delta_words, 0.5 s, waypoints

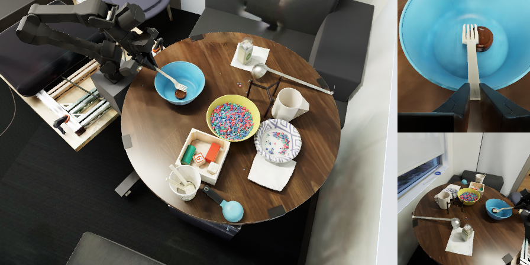R -156 774 646, 59 78 -22, -38 3 -92, 6. Camera 872, 0 89 45, 100 0 0

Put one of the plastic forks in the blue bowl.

R right 1 down 8 away 1 tipaway 0 close 5
